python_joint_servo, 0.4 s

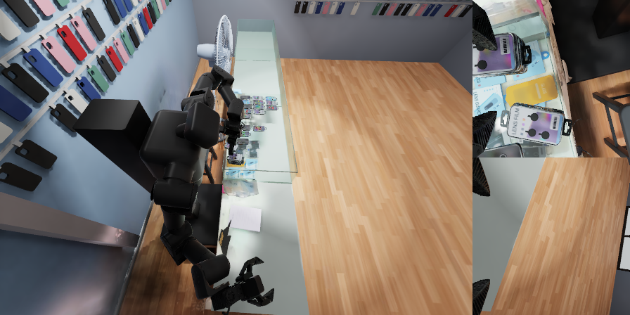R joints 8 -11 -45 -131 27 50 87, 374 -447 320, 75 29 -60, 38 -93 2, 95. L joints -21 83 -46 -144 -38 -42 -76, 177 239 233, 0 0 -100, 24 97 0, 76. Camera 224 -425 1208, -2 53 -85, 100 5 0
right.servo_j([0.141, -0.184, -0.785, -2.278, 0.464, 0.869, 1.512])
right.gripper.move(0.095)
left.servo_j([-0.369, 1.442, -0.805, -2.516, -0.668, -0.731, -1.328])
left.gripper.move(0.076)

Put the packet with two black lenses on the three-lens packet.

left.servo_j([-0.382, 1.331, -0.825, -2.511, -0.635, -0.657, -1.449])
